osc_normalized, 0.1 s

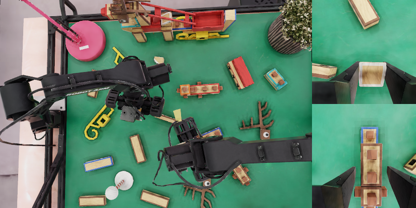R -88 -22 62, -9 26 -96, 92 39 2, 43. L 21 148 42, -49 10 -87, 19 98 1, 31. Camera 13 -20 822, 5 13 -99, 0 -99 -13

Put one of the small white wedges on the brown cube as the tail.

[0.066, -0.069, 0.128, 0.048, 0.001, -0.036, -0.13, 0.005, -0.075, 0.043, 0.061, -0.107, 0.167, 0.58]
